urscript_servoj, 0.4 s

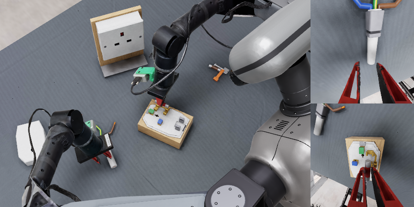R joints 31 174 -83 -6 -80 70, 383 58 115, -9 19 -98, 35 -91 -21, 10. L joints -23 132 -81 -2 77 -25, 384 287 44, -23 -20 -95, -37 -89 28, 29. Camera -28 461 1132, 36 -33 -87, -68 -73 0
servoj([0.5459, 3.0347, -1.4573, -0.1027, -1.3880, 1.2226]) # right
rq_move(230) # right
servoj([-0.4000, 2.2988, -1.4066, -0.0391, 1.3428, -0.4425]) # left
rq_move(180) # left

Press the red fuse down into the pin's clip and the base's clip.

servoj([0.5252, 3.0382, -1.4710, -0.1210, -1.3838, 1.2089]) # right
rq_move(255) # right
rq_move(178) # left
